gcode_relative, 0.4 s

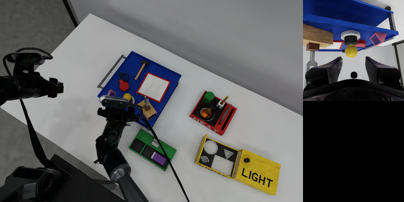R 355 234 168, 78 36 -51, -39 92 6, 49. L 250 411 301, 48 18 -86, -39 92 -2, 47. Camera 167 1 835, 34 20 -92, 52 -86 0

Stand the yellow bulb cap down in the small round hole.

T1 G91 G1 X1.5 Y1.3 Z-4.4 A-0.7 B-0.4 C0.3 S49.9
T2 G91 G1 X0.0 Y0.0 Z0.0 A0.0 B0.0 C0.0 S47.4
